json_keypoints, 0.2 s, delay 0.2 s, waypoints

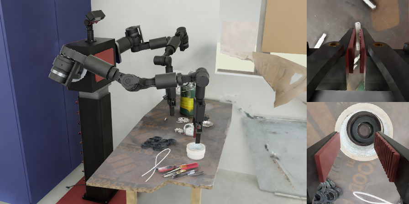R 634 -189 100, -4 11 -99, 40 -91 -11, 45. L 377 230 44, 7 6 -100, -62 78 0, 5. Camera 939 -1676 849, -32 88 -34, 94 34 0
{"right": {"points": [639.7, -201.2, 219.6, 621.4, -158.9, 104.1, 647.5, -218.1, 96.7]}, "left": {"points": [368.3, 223.3, 163.1, 368.9, 239.8, 43.6, 384.5, 220.2, 43.6]}}

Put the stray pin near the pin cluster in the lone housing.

{"right": {"points": [639.7, -201.6, 219.4, 621.4, -158.6, 104.1, 647.6, -218.5, 96.4]}, "left": {"points": [367.6, 223.0, 163.5, 369.7, 237.8, 44.1, 382.1, 222.1, 44.0]}}
